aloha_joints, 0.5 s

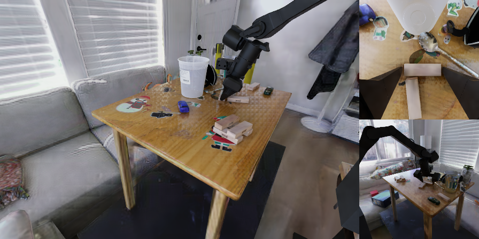R joints -13 129 96 -36 -10 -26, 501 -84 18, 38 9 -92, 26 -97 1, 86. Camera 306 515 264, 48 -71 -52, -83 -56 0
[-0.224, 2.254, 1.670, -0.629, -0.176, -0.457, 1.00]

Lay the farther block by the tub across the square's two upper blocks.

[-0.223, 2.256, 1.663, -0.615, -0.177, -0.455, 0.77]
